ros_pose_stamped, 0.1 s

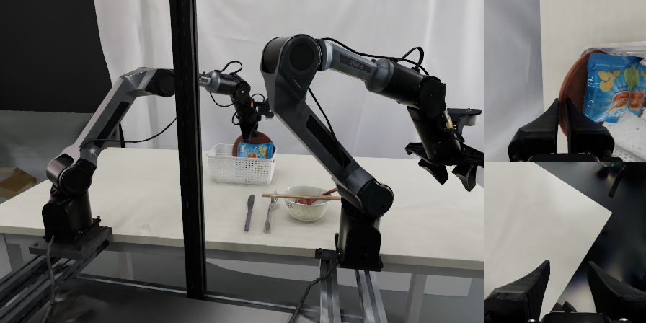R 93 -495 159, 24 -51 -82, -83 -55 10, 48. L 519 -35 141, 65 -16 -75, -76 1 -65, 6. Camera -616 -167 413, 94 14 -31, 15 -99 0
right_pose: {position: {x: 0.0930, y: -0.4948, z: 0.1592}, orientation: {x: 0.849, y: -0.437, z: 0.236, w: 0.180}}
right_gripper: {position: 0.0483}
left_pose: {position: {x: 0.5189, y: -0.0345, z: 0.1406}, orientation: {x: -0.639, y: 0.682, z: -0.298, w: 0.194}}
left_gripper: {position: 0.0061}

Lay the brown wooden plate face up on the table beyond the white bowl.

right_gripper: {position: 0.0486}
left_pose: {position: {x: 0.5201, y: -0.0238, z: 0.1723}, orientation: {x: -0.647, y: 0.679, z: -0.288, w: 0.193}}
left_gripper: {position: 0.0000}
